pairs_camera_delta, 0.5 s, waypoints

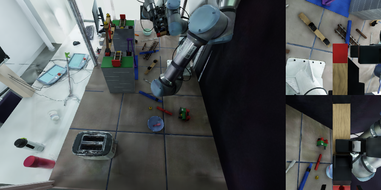R 121 -520 1002, 25 97 -6, -8 -4 -100, 50. L 198 -509 993, 9 3 100, -25 -97 5, 21. Camera 1019, 1 -57 -82

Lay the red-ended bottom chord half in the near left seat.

R: position x=+7 y=+23 z=-1 rotation rx=+0.0 ry=-0.1 rz=-0.1 grip=+1 | L: position x=+0 y=+0 z=+0 rotation rx=+0.0 ry=-0.1 rz=-0.1 grip=-21
